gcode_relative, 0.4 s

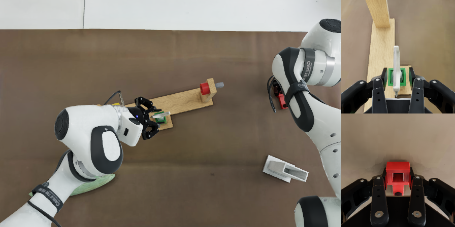R 664 -437 13, -30 -6 -95, 20 -98 0, 37. L 550 55 119, 15 -60 -79, -98 -22 -2, 41. Camera 454 24 877, 14 -1 -99, -1 -100 1

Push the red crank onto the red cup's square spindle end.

T1 G91 G1 X0.0 Y0.0 Z0.0 A0.0 B0.0 C0.0 S0.0
T2 G91 G1 X-0.1 Y-0.1 Z-0.3 A0.0 B0.0 C0.0 S41.5
